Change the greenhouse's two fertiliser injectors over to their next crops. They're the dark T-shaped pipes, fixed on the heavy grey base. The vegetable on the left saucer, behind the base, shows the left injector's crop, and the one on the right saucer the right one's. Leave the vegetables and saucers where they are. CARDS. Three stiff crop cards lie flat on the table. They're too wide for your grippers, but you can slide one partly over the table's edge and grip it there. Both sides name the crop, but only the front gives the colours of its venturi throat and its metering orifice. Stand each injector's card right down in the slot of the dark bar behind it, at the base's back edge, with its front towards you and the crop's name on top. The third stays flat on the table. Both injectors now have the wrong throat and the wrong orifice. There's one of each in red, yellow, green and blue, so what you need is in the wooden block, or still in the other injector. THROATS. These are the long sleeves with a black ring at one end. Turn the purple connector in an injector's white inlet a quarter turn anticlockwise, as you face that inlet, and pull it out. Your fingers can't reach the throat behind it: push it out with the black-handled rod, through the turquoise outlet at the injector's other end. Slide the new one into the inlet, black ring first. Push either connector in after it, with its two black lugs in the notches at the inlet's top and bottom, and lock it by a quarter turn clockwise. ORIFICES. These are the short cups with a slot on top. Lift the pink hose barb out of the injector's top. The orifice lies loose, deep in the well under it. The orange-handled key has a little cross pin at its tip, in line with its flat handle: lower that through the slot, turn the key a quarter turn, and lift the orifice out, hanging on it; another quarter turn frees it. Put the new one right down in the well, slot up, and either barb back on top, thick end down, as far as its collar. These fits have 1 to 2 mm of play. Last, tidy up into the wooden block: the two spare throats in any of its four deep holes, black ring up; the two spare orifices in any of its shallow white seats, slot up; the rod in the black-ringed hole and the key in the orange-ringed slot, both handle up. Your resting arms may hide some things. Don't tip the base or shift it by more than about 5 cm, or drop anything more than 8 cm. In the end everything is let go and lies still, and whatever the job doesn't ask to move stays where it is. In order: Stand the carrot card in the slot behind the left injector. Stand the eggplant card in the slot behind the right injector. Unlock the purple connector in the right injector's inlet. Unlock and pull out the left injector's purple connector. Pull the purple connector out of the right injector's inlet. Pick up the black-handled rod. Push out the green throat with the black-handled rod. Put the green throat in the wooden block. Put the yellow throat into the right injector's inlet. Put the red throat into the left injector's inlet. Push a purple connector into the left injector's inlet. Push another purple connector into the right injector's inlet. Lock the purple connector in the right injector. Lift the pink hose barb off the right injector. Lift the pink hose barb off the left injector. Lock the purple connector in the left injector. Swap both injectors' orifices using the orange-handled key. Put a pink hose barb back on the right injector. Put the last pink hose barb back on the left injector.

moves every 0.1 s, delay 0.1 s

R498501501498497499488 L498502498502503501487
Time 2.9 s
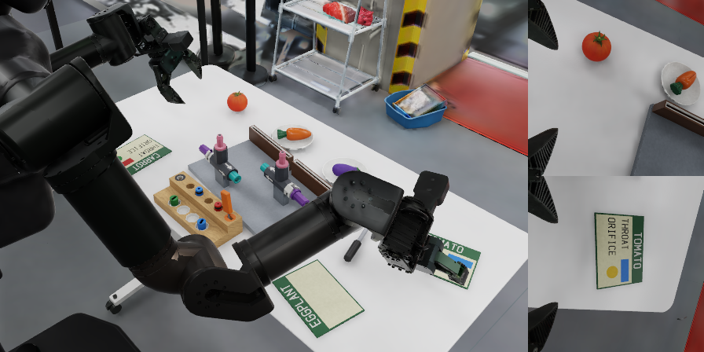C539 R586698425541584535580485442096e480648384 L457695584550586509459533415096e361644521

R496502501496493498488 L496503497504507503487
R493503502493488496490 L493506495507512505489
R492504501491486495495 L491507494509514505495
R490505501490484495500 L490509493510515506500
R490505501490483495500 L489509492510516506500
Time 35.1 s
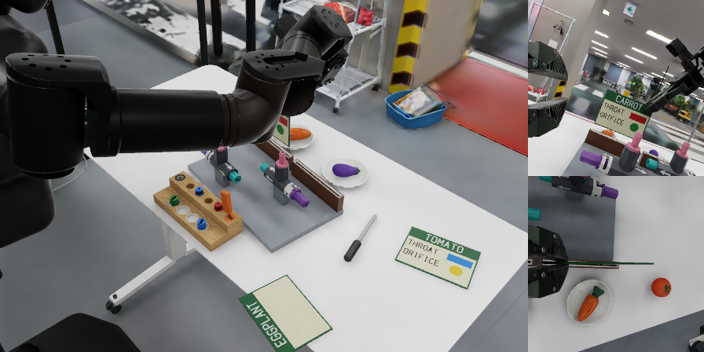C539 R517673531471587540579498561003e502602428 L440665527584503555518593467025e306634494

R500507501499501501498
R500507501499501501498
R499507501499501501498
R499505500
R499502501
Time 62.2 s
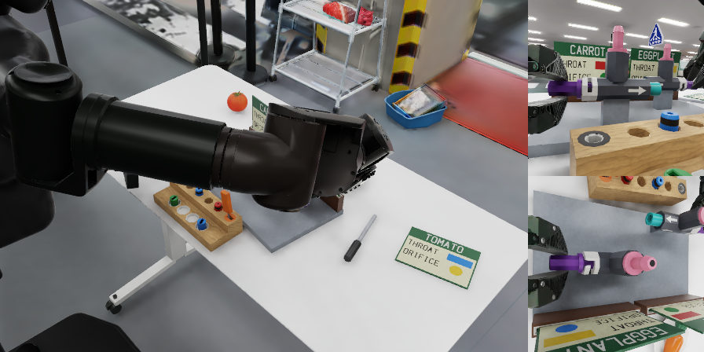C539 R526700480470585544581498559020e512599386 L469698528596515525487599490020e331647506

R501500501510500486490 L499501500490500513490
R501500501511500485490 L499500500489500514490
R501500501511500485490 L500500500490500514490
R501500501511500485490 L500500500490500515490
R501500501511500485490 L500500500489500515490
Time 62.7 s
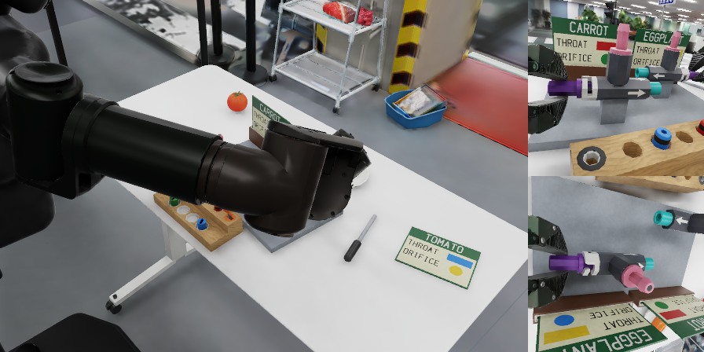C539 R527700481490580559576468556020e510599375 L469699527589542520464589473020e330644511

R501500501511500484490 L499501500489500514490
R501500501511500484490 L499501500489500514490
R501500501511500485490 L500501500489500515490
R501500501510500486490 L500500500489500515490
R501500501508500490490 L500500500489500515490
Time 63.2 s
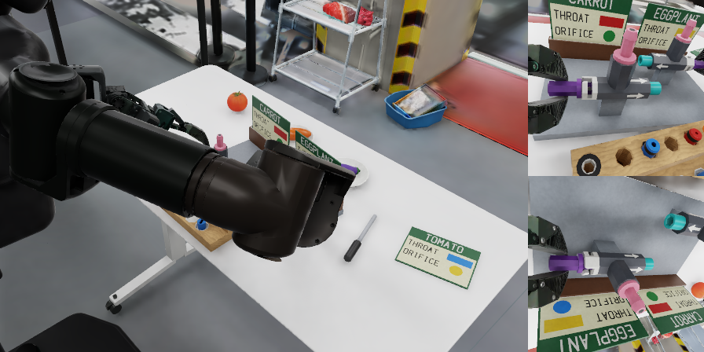C539 R527700481511566575563437546020e508601367 L469700527573567508442569457020e336643516

R500500501505500492490 L500500500489500515490
R500500501502500496490 L500501500489499515490
L500501500490499515490
L500501500490500515490
L500501500489500515490
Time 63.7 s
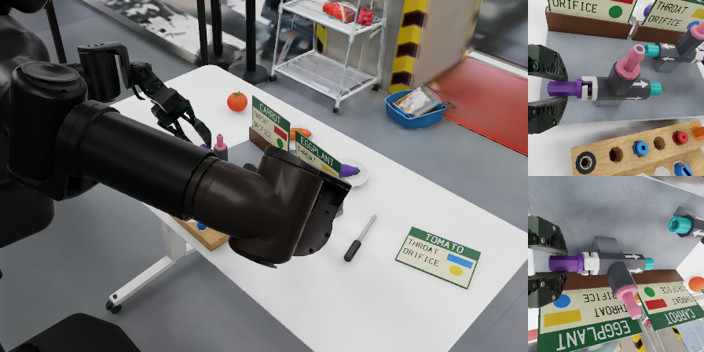C539 R527700481517559579557429541020e507602367 L468700527552585493427540445020e350643521

L499501500489500515490
L499501500489500515490
L499501500489500515490
L499501500489500515490
L499501499490500515490
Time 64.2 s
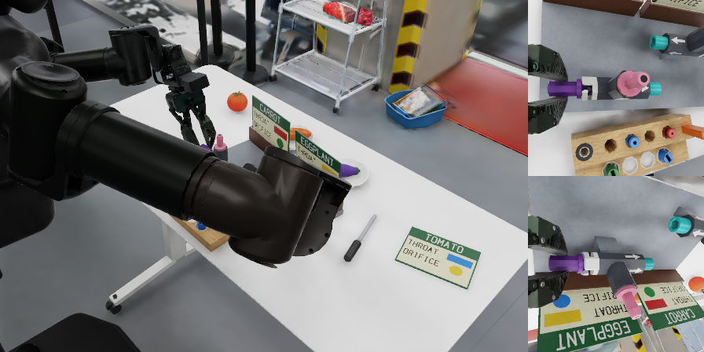C539 R527700481517559579557429541020e507602367 L468700526525593472420504440020e369639526

L499501499490500516490
L499501499489500516490
L499501499489500515490
L499501499490500514490
L499500499492500512490e532478502
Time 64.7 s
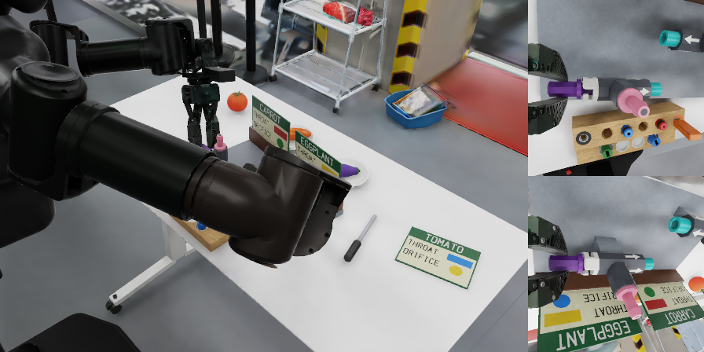C539 R527700481517559579557429541020e507602367 L467700526503589455423474442021e385633527

L498500501495500508490e519480505
L497500504498500504490
L495500506
L494500507
L493500509e497490509
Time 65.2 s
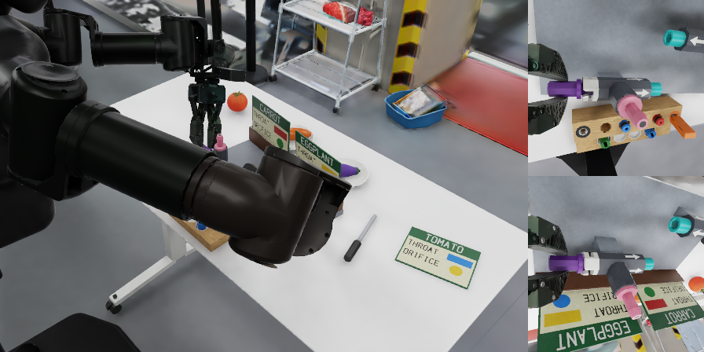C539 R527700481517559579557429541020e507602367 L466700526495586449425463445021e393626528

L493500508e498489509
L494500508
L497500504
hold
hold
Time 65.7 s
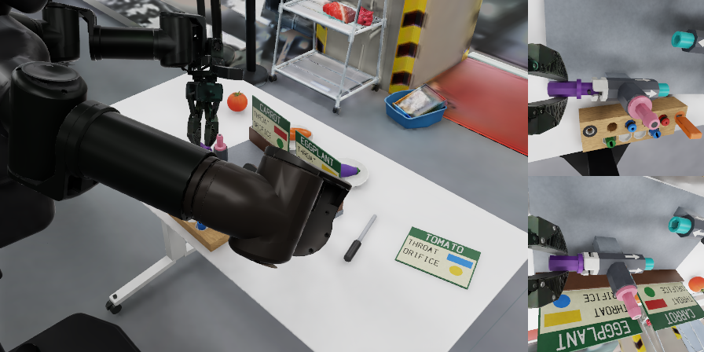C539 R527700481517559579557429541020e507602367 L465701528495586449426462444021e391624531

R501500501500500500518 L497499505
R501500501500500500518 L494499509
R500500501500500500514 L490500515502500500490
R500500499500500500506 L490501517502500499490
R498494491 L487506520505501494490e476495514
R497489483 L484511524507500490490e463498516
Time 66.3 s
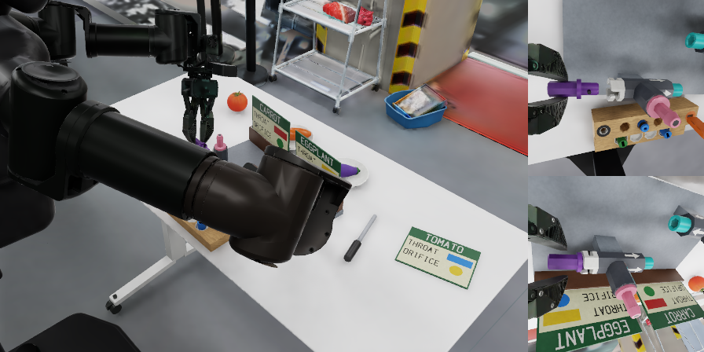C539 R527699481517559579557429541035e507602366 L461701534496587451425465444021e387624533

R499487481497500504500 L478513528508501490490
R500489484494500507500 L481514524507501490490
R502489493497501505500 L487509515505500494490
R503493499495501507500 L489509512504500495490
R502498501492500511500 L493510512504500494490
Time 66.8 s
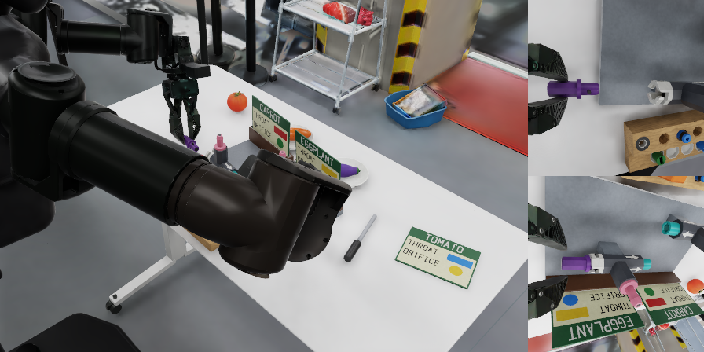C539 R525696474509568573565440547036e506598360 L453708546511592463420486441021e370624537

R506494504495500507500 L492508510503499497490
R505495504494500507500 L497508503
R503498503492500510500 L501509501
R505495506495500507500 L500510500
R504497504494500508500 L501508499
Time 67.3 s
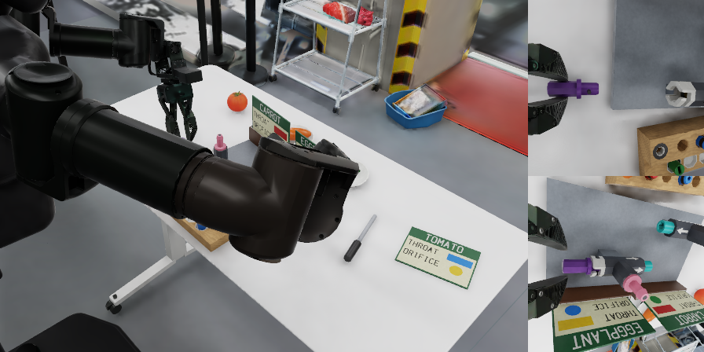C539 R527694475499576565573456553036e508596364 L450712549514593466421490440021e367625537

R503499502492500511500 L501507499
R505496505495500508500 L501505499
R504496505494500508500 L501503499
R503498503491500512500 L502501499
R505496506491500513500 L502500499
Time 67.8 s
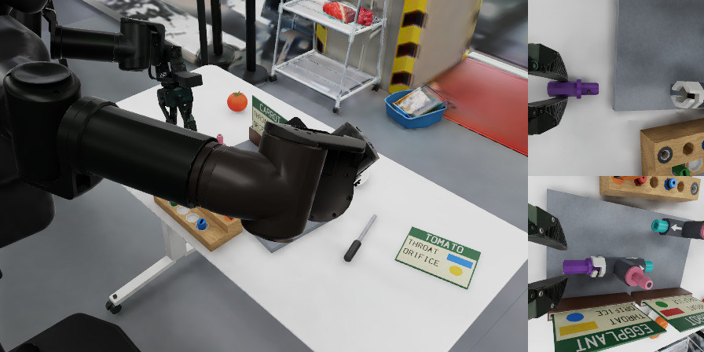C539 R527694475483583554579479558036e510595371 L450715549513593466421489440021e367626537

R505497506491500512500
R504498505493500509500
R503498505495500506500
R502499502497500503500
R501499502
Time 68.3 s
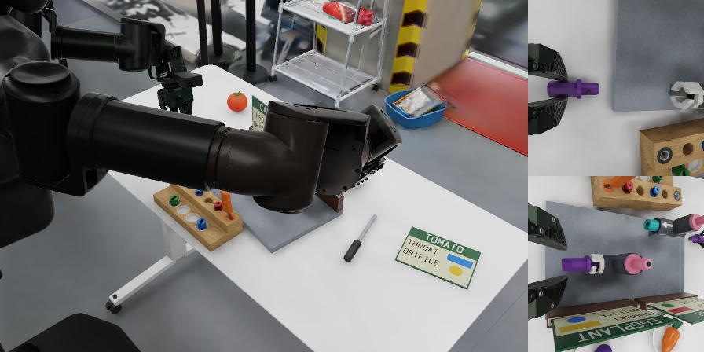C539 R529693477468585542581501559036e512596383 L450715549514593466421490440021e368626537

hold
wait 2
R499504502500499500500 L500500500500501499516
R498509505501498500500 L500500500500501499516
R495514506 L499500501500500500513
R494516506 L499500502500499500506
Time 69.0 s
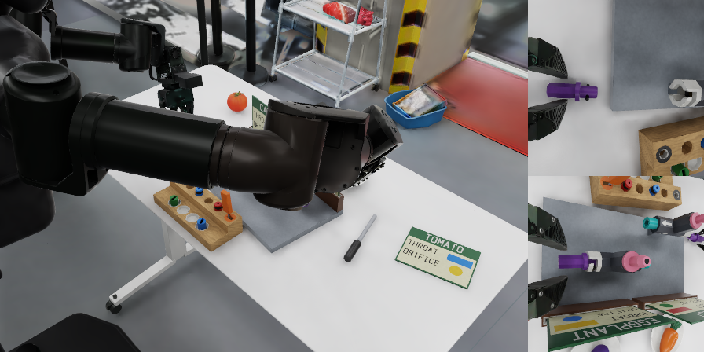C539 R528695478468585542580500560036e512597385 L451715548514593466420490441032e367626537

R494513505 L498493504
R495509504 L498487506
R497507502 L499486506
R498504502 L500490504
R499502500 L499493503
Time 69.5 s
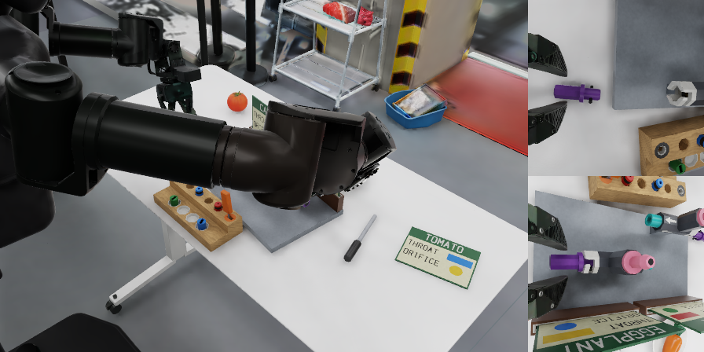C539 R527700480468585542580501560036e512599388 L450711550514593466420490441036e366625538

L499493503
L499492504
L500491504
L500492504
L500492504
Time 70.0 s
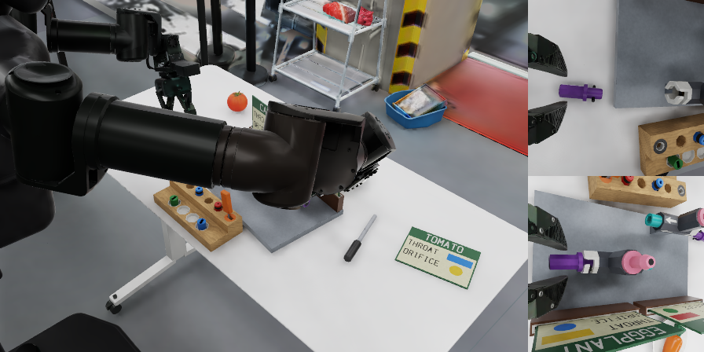C539 R526700481468585542580500560036e512600388 L449708551514593466420490441036e365624538

R500501500500500500464 L499495502
R500501500500500500464 L500498501
R500501500500500500475
R500500500500500500481
R500500500500500500481
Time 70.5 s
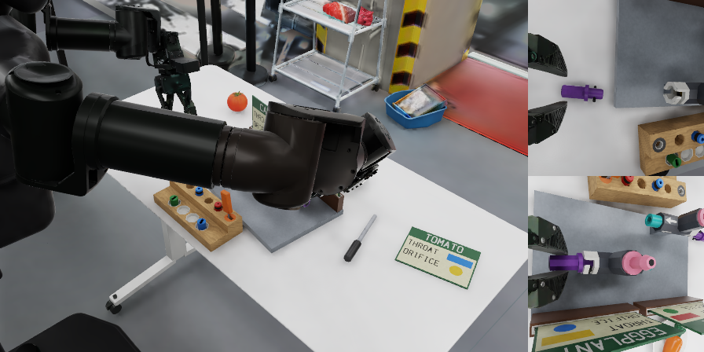C539 R526700480467585542580501560020e512600387 L449706552514593466420490441036e365623539

R500500500500500500481
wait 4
R501500500502500497490
R501500501504500494490
R501500501508500489490
R501500501511500486490
R502500501512500485490
R502500501512500485490
